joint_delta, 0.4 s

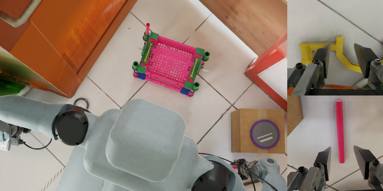R joints -108 23 20 95 145 -19 38, 81 -417 76, -11 22 -97, -89 -45 0, 37. L joints 135 -7 0 -85 82 20 -5, -91 558 81, 12 -1 -99, -22 97 -3, 37. Camera 1 -3 1792, 15 6 -99, 37 -93 0

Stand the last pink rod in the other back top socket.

R501500500500502501501499 L484518494475505464544501
